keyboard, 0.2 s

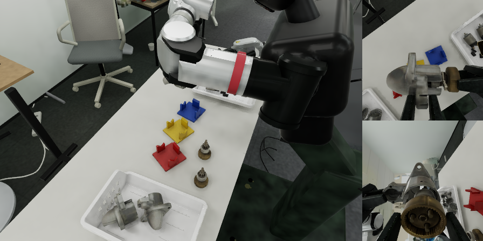R 76 595 862, -87 8 -49, 6 100 4, 62. L 4 503 814, -13 96 24, 87 0 49, 17. Camera 913, 0 73 68, 100 0 0

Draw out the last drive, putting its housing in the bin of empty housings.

R> d11 w6 j1 x41 L> x17
